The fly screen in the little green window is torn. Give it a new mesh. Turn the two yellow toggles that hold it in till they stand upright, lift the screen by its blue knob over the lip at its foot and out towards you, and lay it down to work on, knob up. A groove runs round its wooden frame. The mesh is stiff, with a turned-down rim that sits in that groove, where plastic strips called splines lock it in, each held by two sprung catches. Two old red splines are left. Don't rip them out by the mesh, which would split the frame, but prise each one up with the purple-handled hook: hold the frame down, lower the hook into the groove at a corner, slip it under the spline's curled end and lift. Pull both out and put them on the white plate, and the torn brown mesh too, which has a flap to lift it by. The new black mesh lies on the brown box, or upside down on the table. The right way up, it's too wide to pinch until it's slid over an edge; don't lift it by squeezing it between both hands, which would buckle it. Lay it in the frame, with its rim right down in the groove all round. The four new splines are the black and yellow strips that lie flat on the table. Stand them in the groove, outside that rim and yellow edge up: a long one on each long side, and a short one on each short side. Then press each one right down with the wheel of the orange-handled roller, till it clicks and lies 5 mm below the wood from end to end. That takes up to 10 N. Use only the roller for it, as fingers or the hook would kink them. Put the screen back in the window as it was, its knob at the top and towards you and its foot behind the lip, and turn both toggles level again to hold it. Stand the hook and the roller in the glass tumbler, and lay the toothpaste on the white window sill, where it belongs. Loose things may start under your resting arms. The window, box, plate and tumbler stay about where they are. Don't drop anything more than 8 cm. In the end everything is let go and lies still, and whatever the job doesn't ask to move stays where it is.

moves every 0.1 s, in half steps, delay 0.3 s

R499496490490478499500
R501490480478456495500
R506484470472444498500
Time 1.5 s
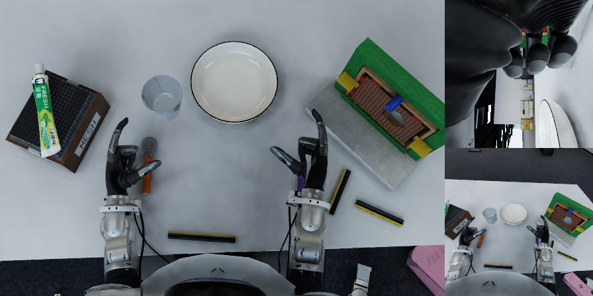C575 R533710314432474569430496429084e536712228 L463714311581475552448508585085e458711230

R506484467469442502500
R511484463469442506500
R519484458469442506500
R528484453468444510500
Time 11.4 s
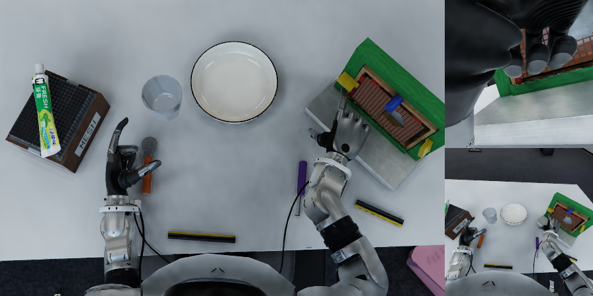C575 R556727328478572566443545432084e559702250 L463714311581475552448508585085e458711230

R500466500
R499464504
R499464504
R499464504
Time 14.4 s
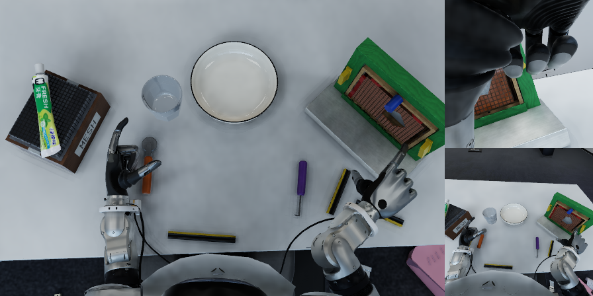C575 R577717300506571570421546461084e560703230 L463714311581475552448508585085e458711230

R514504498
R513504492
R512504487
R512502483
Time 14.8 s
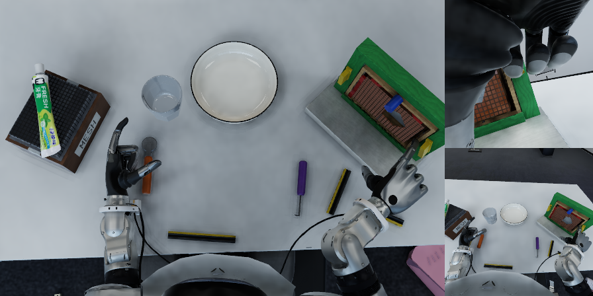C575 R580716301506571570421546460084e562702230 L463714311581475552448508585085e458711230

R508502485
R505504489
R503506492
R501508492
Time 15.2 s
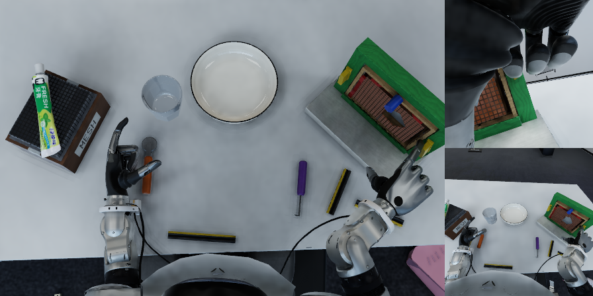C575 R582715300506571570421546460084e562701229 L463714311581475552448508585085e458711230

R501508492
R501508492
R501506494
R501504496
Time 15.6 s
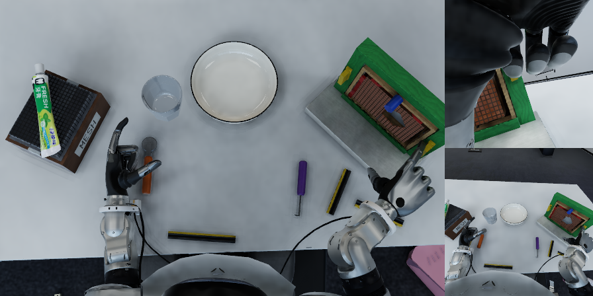C575 R582715300506571570421546460084e562701228 L463714311581475552448508585085e458711230

hold
hold
hold
hold
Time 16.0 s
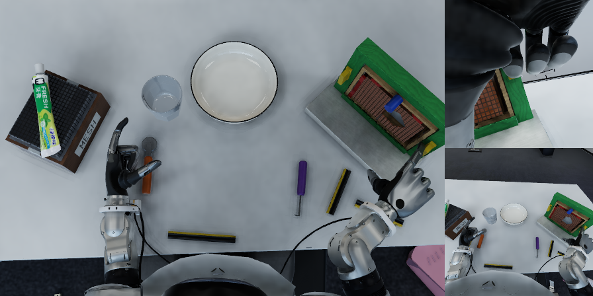C575 R582716299506572569420545460084e562701227 L463714311581475552448508585085e458711230

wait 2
R483500490
R466502480
R456490482503492492500
R455480488506484485500
R465468508506468467493
R475460523508456455493
R477458535507448446493
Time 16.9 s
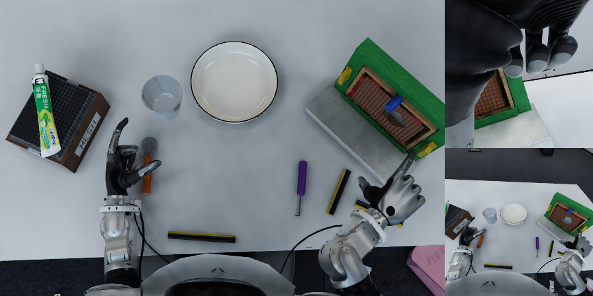C575 R576716296505572569423547457084e563700225 L463714311581475552448508585085e458711230

R477462537503448446500
R477462535499450443493
R478464533497452443495
R480468532493454441493e530450516
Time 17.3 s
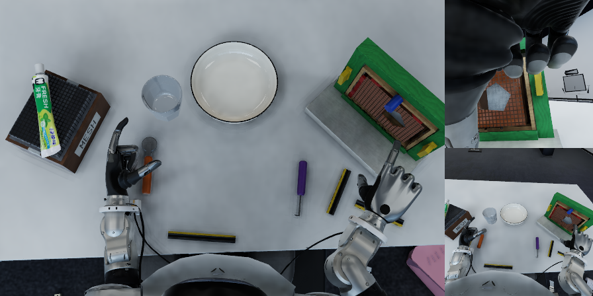C575 R573709300507569572455567441074e568693224 L463714311581475552448508585085e458711230

R480470530490458440495
R484472528486462438493
R486470528486462436495
R489478525482468435494
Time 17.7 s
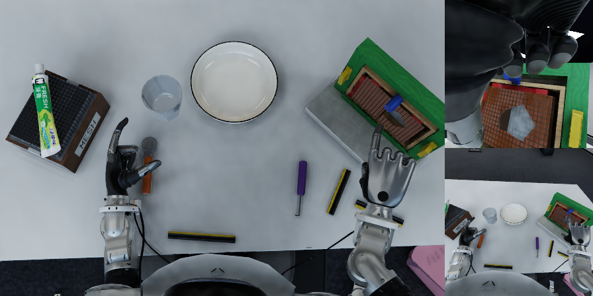C575 R569704305511570571499571430065e575683227 L463714311581475552448508585085e458711230

R491480523478474435495
R495480522476478434493
R501482520474480432495
R505484521472486432493
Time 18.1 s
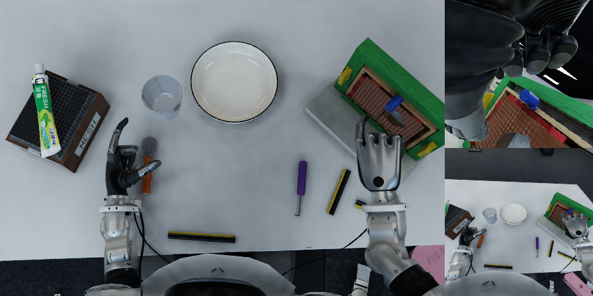C575 R567698310524571566540555427055e578672231 L463714311581475552448508585085e458711230

R510484519473492430495
R518488520476496438495
R525492521479498445500
R539496527486502468500
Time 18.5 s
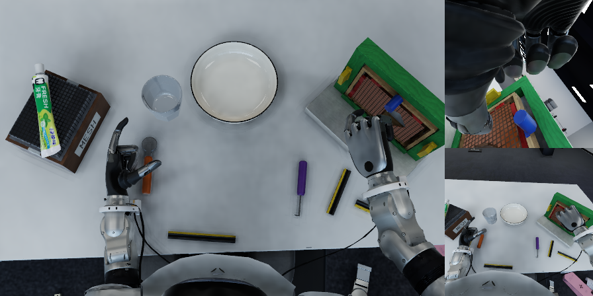C575 R566695314545567559564522426045e579664236 L463714311581475552448508585085e458711230

R544500532494502483500
R550502537499504494500
R549498541
R539494527
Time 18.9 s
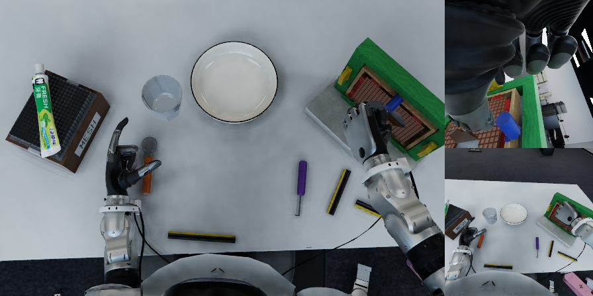C575 R569694318558561554568500427042e579664240 L463714311581475552448508585085e458711230

R525492513
R511490505502502498480
R507486505504502499480
R507486507504502501494
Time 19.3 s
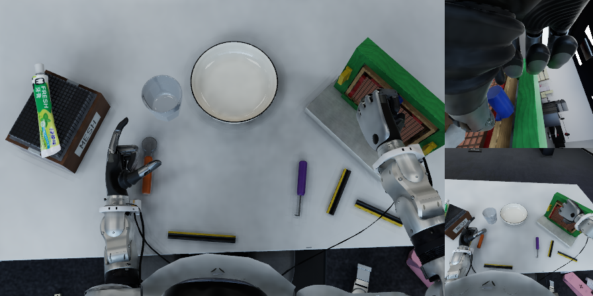C575 R575696322559561553568499427042e579667242 L463714311581475552448508585085e458711230

R509486507
R507486507
R502490502
R500494502
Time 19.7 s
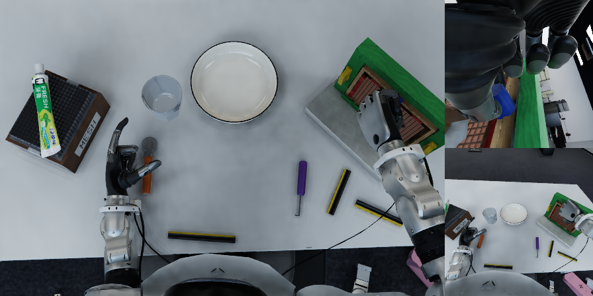C575 R575695322559560554568499427021e579667242 L463714311581475552448508585085e458711230

R500496502500500500480
R502498500500500500480
R500500500500500500487
R500500500500500500487
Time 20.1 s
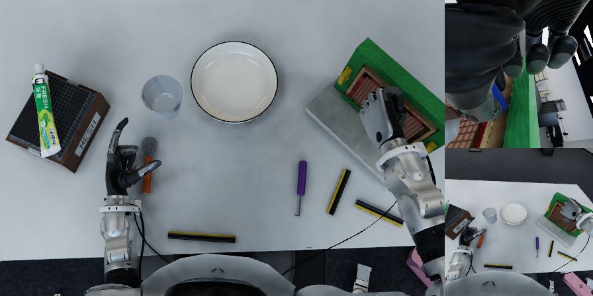C575 R575694323559560554568499426016e579667242 L463714311581475552448508585085e458711230

R500500500500500500487
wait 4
R500490500
R500482500
R493482493
R484482486
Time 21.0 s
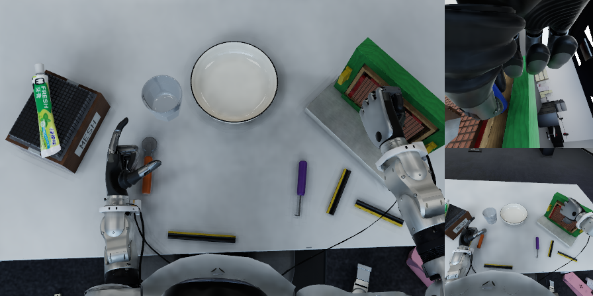C575 R575694323559560554568499426016e579666242 L463714311581475552448508585085e458711230

R473488478
R469492474
R467484474
R465472473
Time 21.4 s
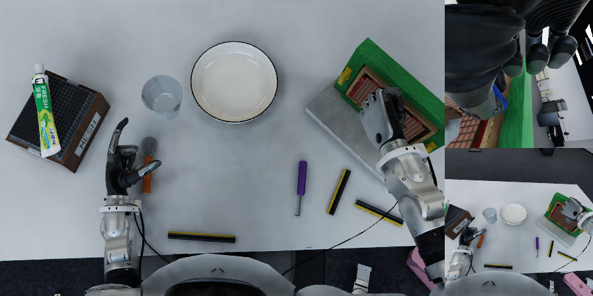C575 R574692320560560553568498426016e579663241 L463714311581475552448508585085e458711230

R456458466
R447450461
R459466473
R477484489503498504490
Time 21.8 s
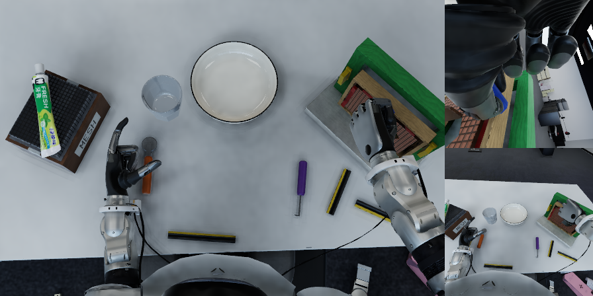C575 R568689315561560553567497426016e578657238 L463714311581475552448508585085e458711230

R496496499
hold
hold
hold
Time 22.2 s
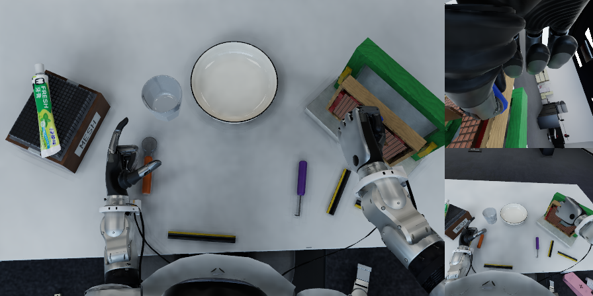C575 R563685311559560554568498427016e576650236 L463714311581475552448508585085e458711230

hold
R492496497502510518490
R483494494501518538490
R473494489499522552490
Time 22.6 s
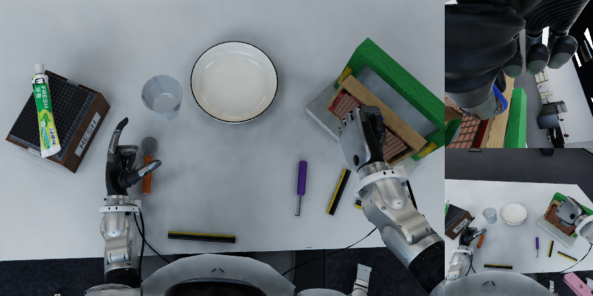C575 R563684311559560554568499427016e576650236 L463714311581475552448508585085e458711230

R469492490499522554490
R467496490497522554490
R467500490495522556490
R467506488491522555490
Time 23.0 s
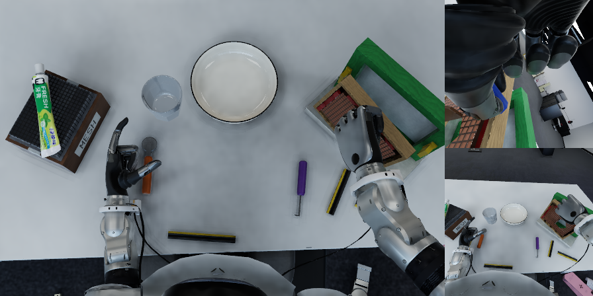C575 R559684310548574547557514419016e576651237 L463714311581475552448508585085e458711230

R467510488491522553490
R463514487489518553490
R464518485487518553490
R462524485485516553490
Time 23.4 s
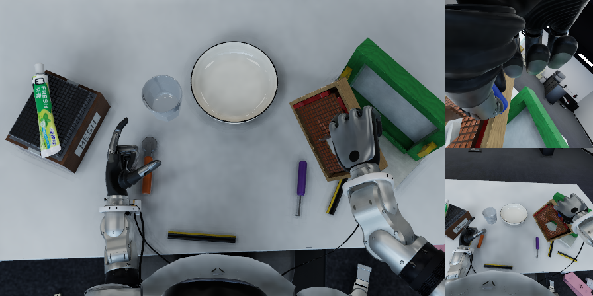C575 R554685308527589538537527411016e578656238 L463714311581475552448508585085e458711230

R460528485485516553490
R460536485481512550490
R458540484480510550490
R456544484480508550490e489572511
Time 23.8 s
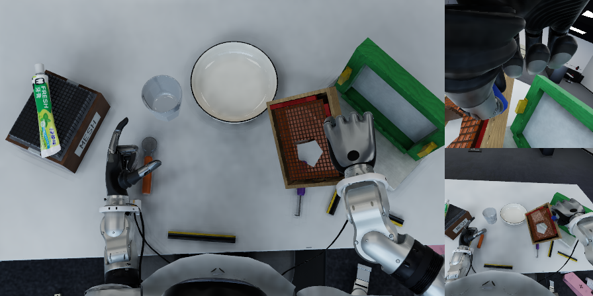C575 R548689305500596528517528405016e579666241 L463714311581475552448508585085e458711230

R454550482479508552490e483576504
R454552484480506550490
R457548488482504548490
R453558486480500550490
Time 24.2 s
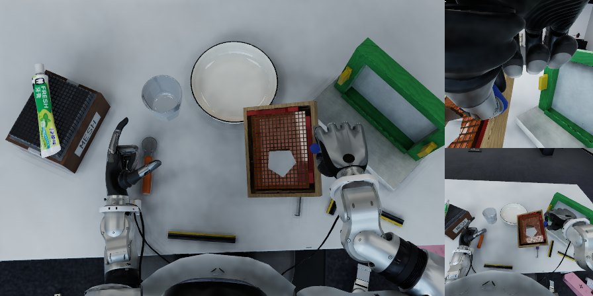C575 R540699302470594514502516401016e577677243 L463714311581475552448508585085e458711230

R453562486480498550490
R459560491487496537490
R467560494495494522490
R476562495501492510490
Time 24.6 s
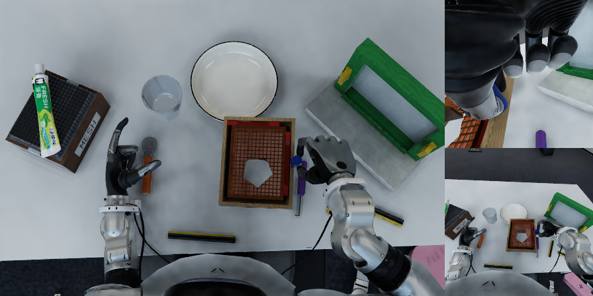C575 R534710300443582504493500400016e573688240 L463714311581475552448508585085e458711230

R478566495501492504490
R482550498504492502490
R482536498504492502490
R480516495504490502490
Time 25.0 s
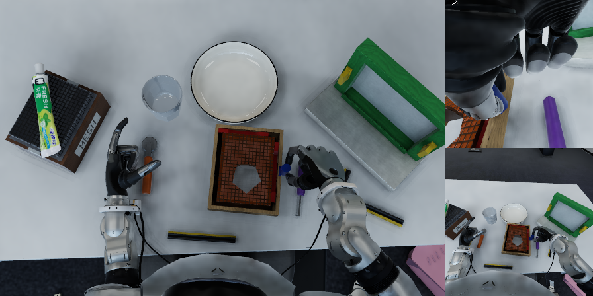C575 R532723299436577502491495400016e570694236 L463714311581475552448508585085e458711230

R480502495506492503490
R481500492501492504490
R481498492501492504490
R481498493499492504490
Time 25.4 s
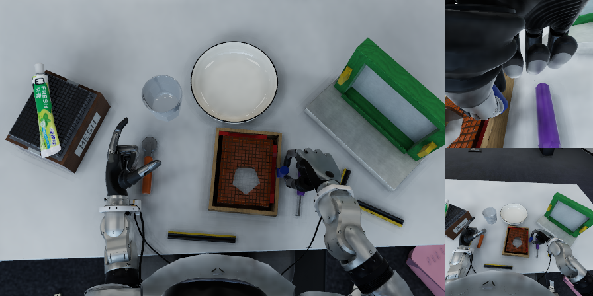C575 R532727300437577503492497400016e569696235 L463714311581475552448508585085e458711230

R481498492499494504490
R485498492499494504490
R487498494
R492498497
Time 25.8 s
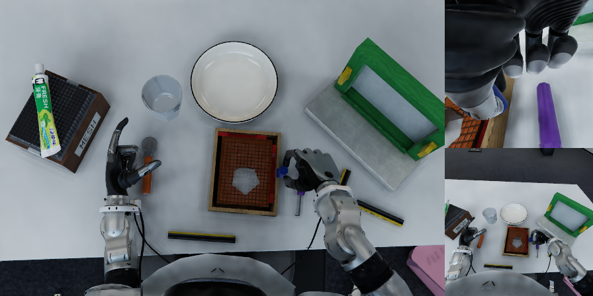C575 R532727299436577503493497400016e568696235 L463714311581475552448508585085e458711230

R496498499
hold
hold
hold
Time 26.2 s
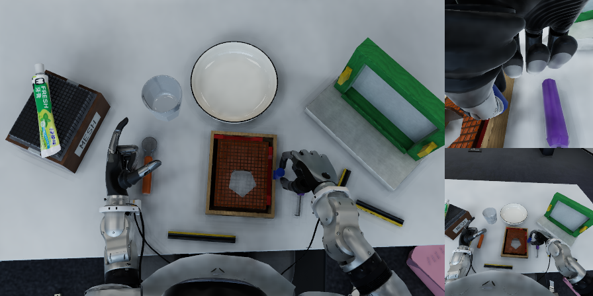C575 R530727299435576501495497400016e568696235 L463714311581475552448508585085e458711230

R500498502502500500514
R502498502502500500505
R502496500500500500519
R506498501500502498518
R512468502500502498509
R516440502
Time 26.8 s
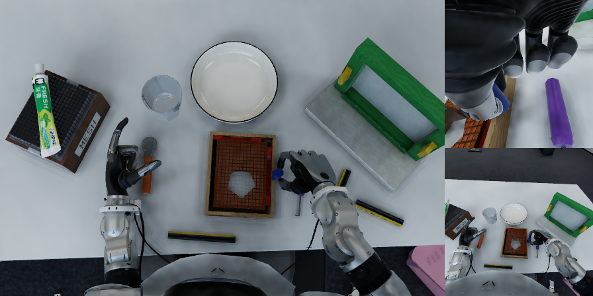C575 R529727299435576501496498400025e569696235 L463714311581475552448508585085e458711230

R509430505521492495500
R499436508544482489500
R491442509560474486500
R488440513569470483500
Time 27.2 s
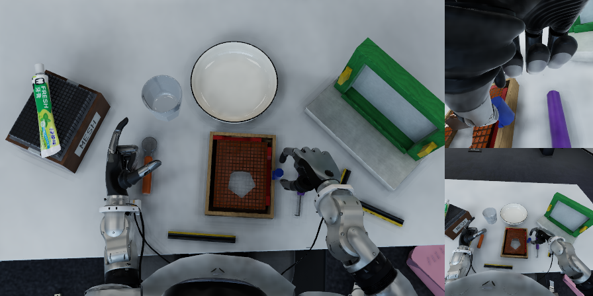C575 R531719299436577502497501400032e570693234 L463714311581475552448508585085e458711230

R487446510571470483500
R487452508569470481500
R486460500563466478500
R484466496556460473500
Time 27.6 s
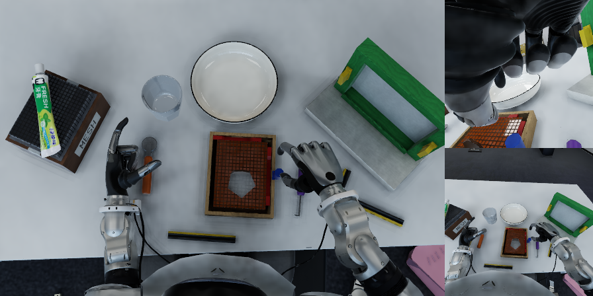C575 R528709300439577521516537409032e572690232 L463714311581475552448508585085e458711230

R486482484545452467500
R485494476537448464500
R494514467525446459500
R500528466518448454500
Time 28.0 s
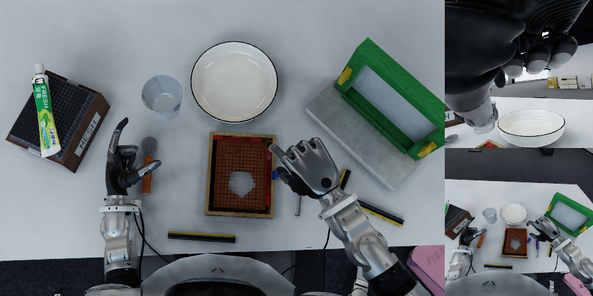C575 R524702300443575534543562434032e574686232 L463714311581475552448508585085e458711230

R516550466509450447500
R526560469503452444500
R549574480496458439500
R564580488490464436500
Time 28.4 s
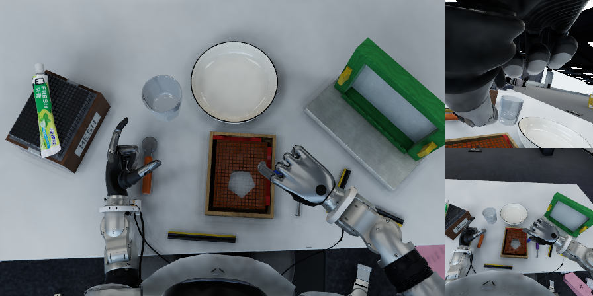C575 R523705294454585527577553463032e577680236 L463714311581475552448508585085e458711230

R586586505489478432500
R600586519493488429500
R574556520496498453500
R541530509497502477500
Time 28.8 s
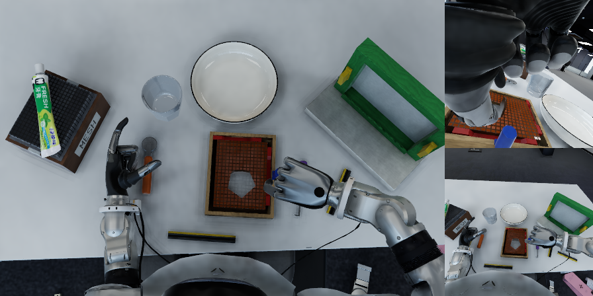C575 R531717292484597518597519485032e578676242 L463714311581475552448508585085e458711230

R518508504499504494500
R511500505
R509500505
R509498507
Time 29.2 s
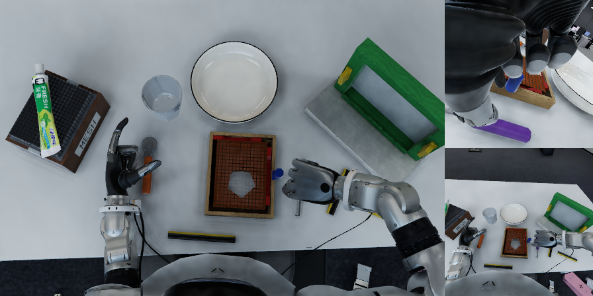C575 R539724293503599515599499488032e577676245 L463714311581475552448508585085e458711230

R507498507
R505498505
R501498504
R502498502
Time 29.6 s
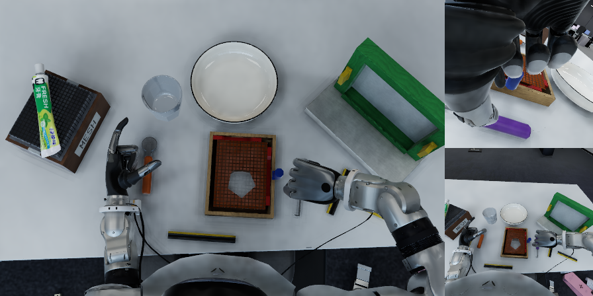C575 R540724293504599515599498487032e577676245 L463714311581475552448508585085e458711230

hold
hold
hold
hold
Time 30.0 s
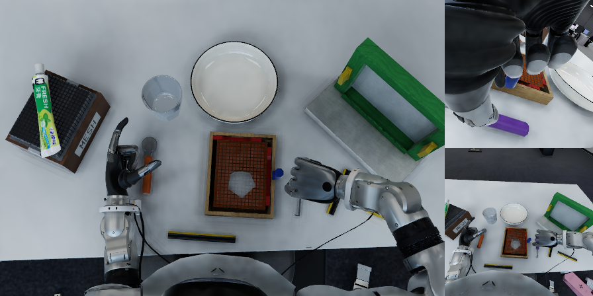C575 R540724294504599516599498486032e577677245 L463714311581475552448508585085e458711230

R500518502
R499532504
R501540504
R502528500
R502524500
R500522498
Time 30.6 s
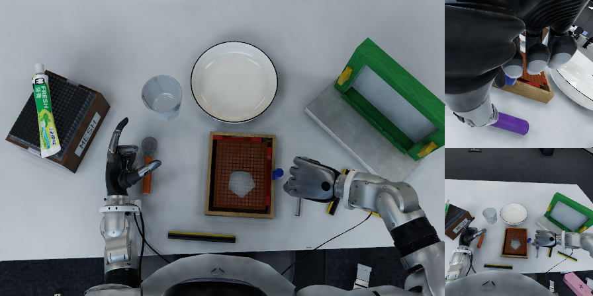C575 R540728295503599516599499486032e576678246 L463714311581475552448508585085e458711230

R500524498
R500518498
R498518498
R499518496
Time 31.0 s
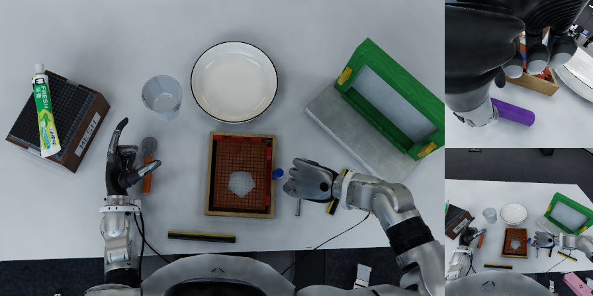C575 R541731295504599516599498486032e576680246 L463714311581475552448508585085e458711230

R498520498
R498516498
R498510498
R498504498
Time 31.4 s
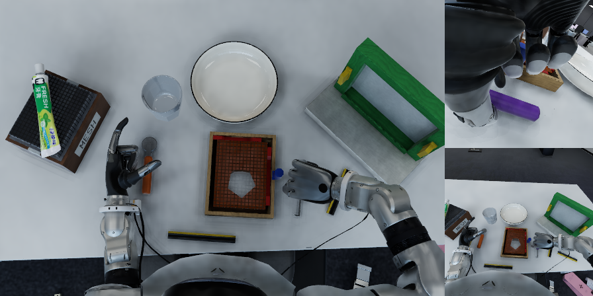C575 R541734295504599516599498486032e575682246 L463714311581475552448508585085e458711230

R499504496498498500483
R497504496498498500483
R496504498498498500476
R498502498498500500483
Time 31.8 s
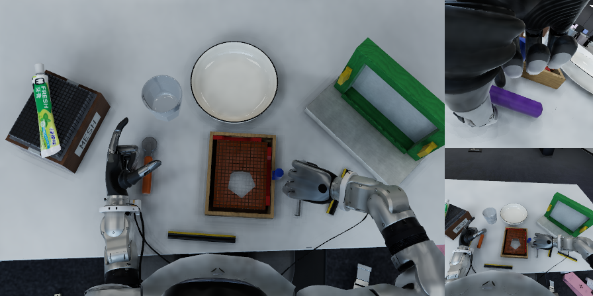C575 R541734295504599516599498486027e575682246 L463714311581475552448508585085e458711230

R498502500500500500488
R500502500500500500488
R500502500500500500488
hold
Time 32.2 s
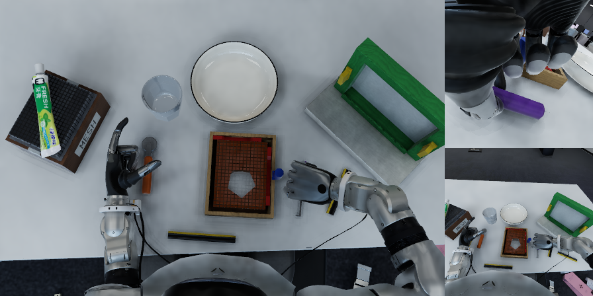C575 R540735295504599516599498486015e575681246 L463714311581475552448508585085e458711230

R498470498 L510472501502506500500
R498438498 L522442501504512502500
R490416499 L544436504513534508493
R483412504501498506490 L562444504521552511493
R457412505503480523490 L570458503523562513492
R434410508507464537490 L573464497522562515494
R421418504508452545490 L569468493522562517492
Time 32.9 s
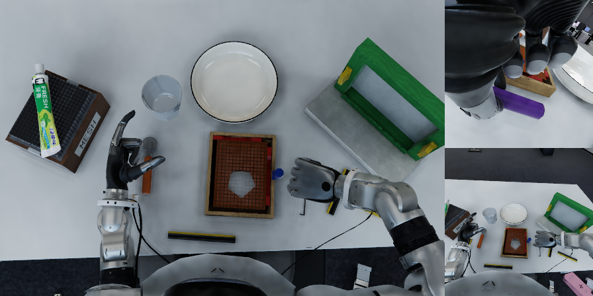C575 R541724295506599516599497486015e576677247 L470704312590476536463499593080e455711233

R421428500507450543490 L568472491524562521495
R428438495503446539490 L560478488523560525493
R431446489502444534490 L556480487522558529494
R437454486498442530490 L550484484522556531492
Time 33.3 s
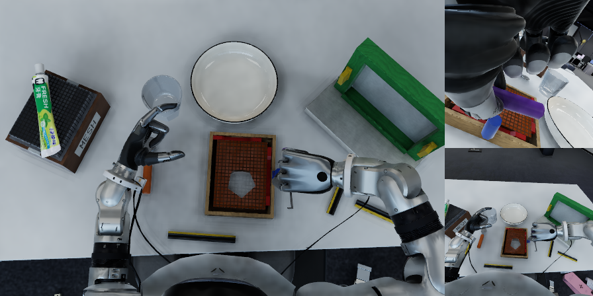C575 R527709296477595519597521513015e575675253 L483697312599484495502482598069e450710244

R440458482496440528490 L546486484522556533495
R465476487496462516490 L538492485521552537493
R491494495497486506490 L532496486523550541494
L526498489522546545491
